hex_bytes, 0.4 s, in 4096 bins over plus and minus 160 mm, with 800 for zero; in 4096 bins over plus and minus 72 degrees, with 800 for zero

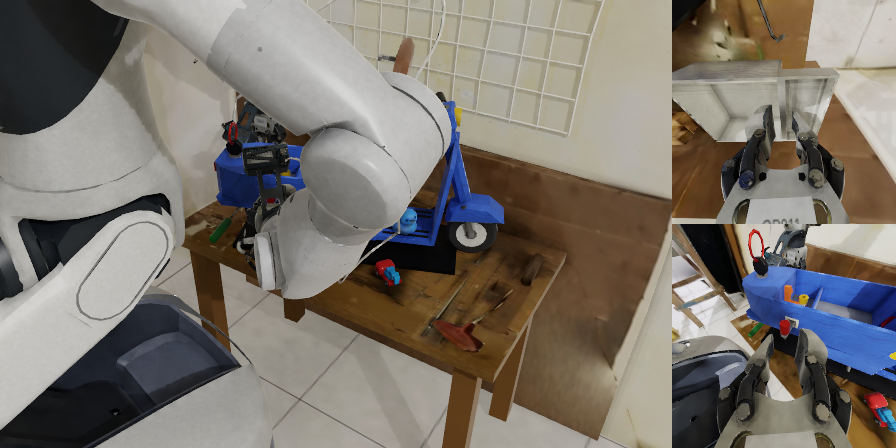R -107 537 888, -21 20 96, 98 0 22, 29. L -151 627 1230, 0 100 0, -83 0 56, 23. Camera 684, 0 55 84, 100 0 0

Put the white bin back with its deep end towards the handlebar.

87A91E6CE7407F7831C2180380479E7F480780CFFF
